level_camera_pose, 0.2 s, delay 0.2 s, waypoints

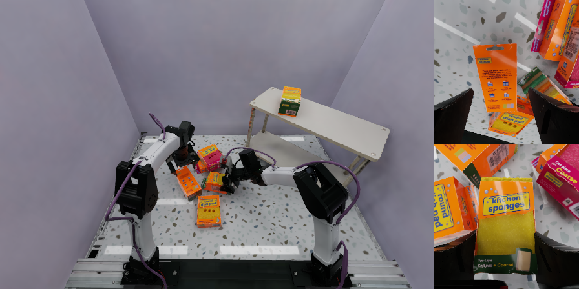R 11 760 478, -85 50 17, 23 5 97, 68. L -167 691 508, -15 96 24, 86 2 50, 87. Camera 809, -2 72 70, 100 2 0
R503690369415550517523505597068 L458673377485596524586502550087

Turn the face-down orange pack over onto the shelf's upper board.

R504665367418551526532503595063 L458673377485596524586501550087
